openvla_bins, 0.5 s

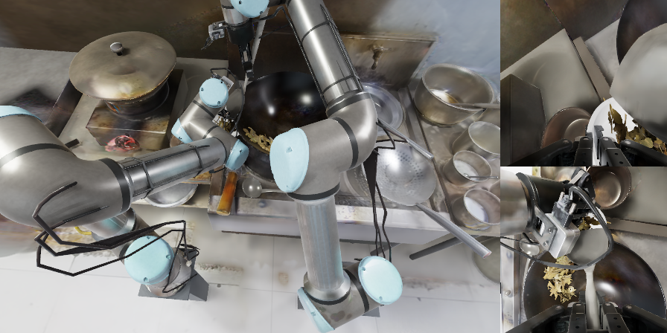R -2 -313 859, 18 56 81, -8 -81 58, 16. L -141 -219 994, -15 -7 99, 81 56 16, 7. Camera 888, 2 -51 -86

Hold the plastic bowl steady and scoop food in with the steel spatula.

185 123 134 122 100 146 0 128 128 128 128 128 128 0
